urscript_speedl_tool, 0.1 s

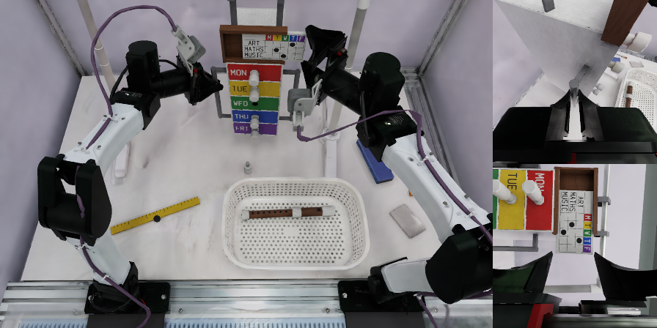R 115 534 588, -74 1 67, -2 -100 -1, 89. L -87 670 631, 86 20 48, 48 0 -87, 13. Camera 944, -2 86 51, 100 2 0

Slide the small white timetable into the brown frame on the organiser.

speedl(in_tool([0.009, -0.005, -0.011, 0.00, -0.60, 0.02]), a=5) # right
rq_move(1) # right
speedl(in_tool([0.000, 0.000, 0.000, 0.00, 0.00, 0.00]), a=5) # left
rq_move(255) # left
